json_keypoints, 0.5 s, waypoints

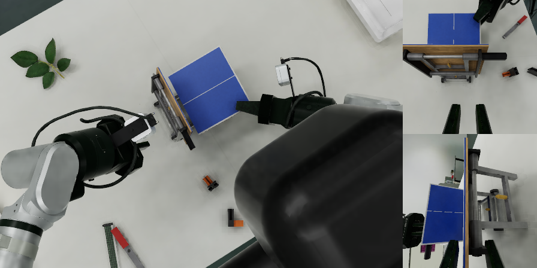R 293 -123 98, 69 67 -26, -4 -32 -95, 29. L 345 105 182, -6 -61 -79, -99 11 -1, 17. Camera 156 80 1167, 13 -9 -99, -56 -83 0
{"right": {"points": [210.4, -204.1, 128.3, 294.4, -115.3, 120.6, 292.4, -130.8, 74.4]}, "left": {"points": [352.5, 178.9, 276.4, 327.0, 107.1, 181.9, 363.4, 103.1, 182.2]}}

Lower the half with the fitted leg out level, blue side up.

{"right": {"points": [211.6, -202.8, 124.6, 295.5, -112.6, 121.6, 293.6, -130.1, 68.2]}, "left": {"points": [352.6, 179.1, 276.3, 326.9, 107.3, 181.8, 363.4, 103.3, 182.1]}}
